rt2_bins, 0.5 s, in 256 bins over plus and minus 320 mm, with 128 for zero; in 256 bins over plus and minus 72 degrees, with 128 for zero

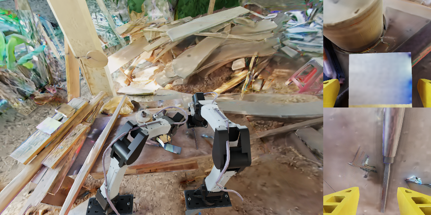R 353 -223 98, 24 1 -97, 6 -100 0, 41. L 389 -17 42, 59 34 -73, 45 -89 -5, 88. Camera -117 -11 826, 65 -4 -76, -7 -100 -1

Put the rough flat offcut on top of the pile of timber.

0 128 128 128 128 128 128 144 128 128 127 128 129 128 125
